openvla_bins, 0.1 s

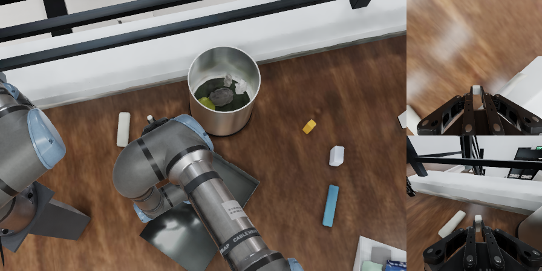R -183 -48 1553, -37 -51 77, 88 -45 13, 17. L -591 -38 1592, 0 27 96, -85 -50 14, 21. Camera 1597, 0 -27 -96

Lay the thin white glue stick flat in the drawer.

128 128 128 128 128 128 1 128 128 128 128 128 128 0
